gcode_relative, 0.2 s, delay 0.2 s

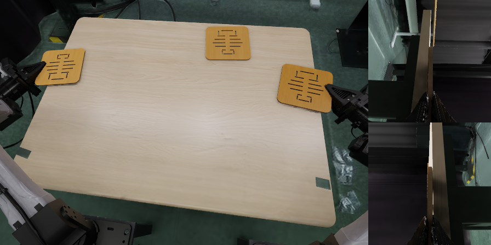R 448 -344 5, 76 65 -2, -1 -1 -100, 4. L 455 532 4, 87 -48 -2, 2 0 100, 4. Camera 55 -12 547, 41 10 -91, 13 -99 -5

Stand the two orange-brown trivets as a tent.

T1 G91 G1 X-10.2 Y2.3 Z17.2 A0.5 B0.3 C-1.0 S0.0
T2 G91 G1 X-9.9 Y-1.6 Z16.3 A0.0 B0.4 C0.9 S0.0
